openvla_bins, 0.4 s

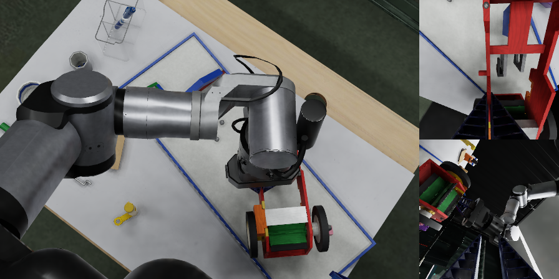R 196 226 942, -77 -62 12, -36 28 -89, 29. L 93 90 1084, 2 38 93, 100 -8 2, 5. Camera 1197, 0 -24 -97

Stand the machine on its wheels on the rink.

128 128 128 129 128 129 74 123 132 118 83 122 94 0
